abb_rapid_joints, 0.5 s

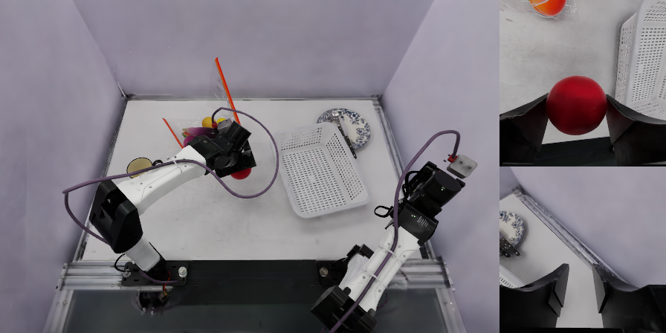R joints -45 37 42 -26 0 0, 189 -492 246, 66 -66 -35, -71 -71 0, 34. L joints -43 93 79 -44 -15 -55, 300 41 167, 55 -16 -82, 18 -94 30, 76. Camera -170 2 944, 52 1 -86, 0 -100 -1
T_ROB_R: MoveAbsJ [-45.2,36.9,42.3,-25.9,0.2,0.4], vmax, fine, tool0;
T_ROB_R: g_MoveTo 33.8;
T_ROB_L: MoveAbsJ [-43.4,93.3,78.9,-43.9,-15.2,-55.4], vmax, fine, tool0;
T_ROB_L: g_MoveTo 76.1;

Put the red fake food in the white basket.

T_ROB_R: g_MoveTo 34.4;
T_ROB_L: MoveAbsJ [-51.2,102.5,91.4,-46.4,-16.4,-59.0], vmax, fine, tool0;
T_ROB_L: g_MoveTo 35.0;
